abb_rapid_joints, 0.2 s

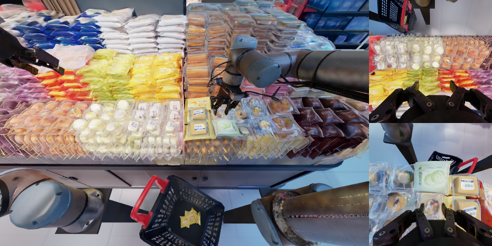R joints 102 -91 112 -107 -86 7, 394 -176 340, -8 6 -100, -11 99 6, 53. L joints 71 -126 113 -102 -81 -16, 374 479 569, 46 1 -89, 0 100 1, 88. Camera -44 1 813, 62 1 -79, 1 -100 0
T_ROB_R: MoveAbsJ [102.4,-91.0,112.5,-107.2,-85.6,6.6], vmax, fine, tool0;
T_ROB_R: g_MoveTo 53.1;
T_ROB_L: MoveAbsJ [71.2,-125.9,113.0,-102.3,-80.9,-16.0], vmax, fine, tool0;
T_ROB_L: g_MoveTo 87.6;

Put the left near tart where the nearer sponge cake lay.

T_ROB_R: MoveAbsJ [102.0,-93.1,106.1,-98.6,-85.6,6.2], vmax, fine, tool0;
T_ROB_R: g_MoveTo 87.6;
